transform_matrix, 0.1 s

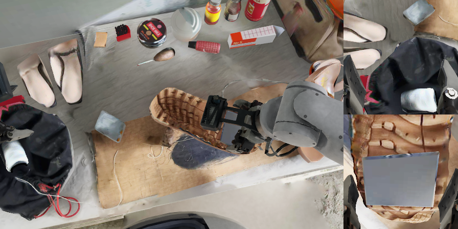R 350 -178 46, 17 31 -94, 89 -47 0, 97. L 427 253 193, 19 -69 -70, -97 -26 -1, 89. Camera 166 3 956, 26 -5 -96, -17 -99 0
right matrix: 0.435 0.885 0.166 0.350 0.830 -0.466 0.307 -0.178 0.349 0.004 -0.937 0.046; gripper: 0.097
left matrix: 0.177 -0.966 0.187 0.427 -0.681 -0.257 -0.686 0.253 0.711 -0.006 -0.703 0.193; gripper: 0.089

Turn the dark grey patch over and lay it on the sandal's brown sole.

right matrix: 0.435 0.885 0.166 0.351 0.830 -0.466 0.307 -0.177 0.349 0.004 -0.937 0.064; gripper: 0.098
left matrix: 0.177 -0.966 0.187 0.427 -0.681 -0.258 -0.685 0.254 0.711 -0.006 -0.704 0.193; gripper: 0.090
